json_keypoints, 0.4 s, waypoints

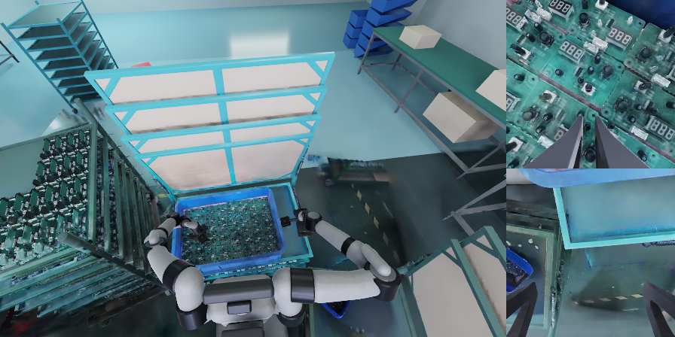R 313 -297 210, 3 -2 -100, 100 0 3, 89. L 332 222 31, -46 -32 -83, -57 82 0, 10. Camera -76 -41 1218, 61 -3 -79, -8 -100 -2
{"right": {"points": [309.5, -294.7, 329.8, 258.5, -297.2, 208.2, 367.9, -297.5, 211.6]}, "left": {"points": [388.0, 261.1, 129.7, 323.8, 234.6, 30.7, 340.8, 210.1, 30.7]}}

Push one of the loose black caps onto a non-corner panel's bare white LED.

{"right": {"points": [309.3, -295.2, 331.8, 258.6, -297.2, 210.1, 367.8, -297.5, 213.7]}, "left": {"points": [389.6, 260.5, 128.1, 325.4, 235.0, 28.7, 343.2, 209.4, 28.6]}}
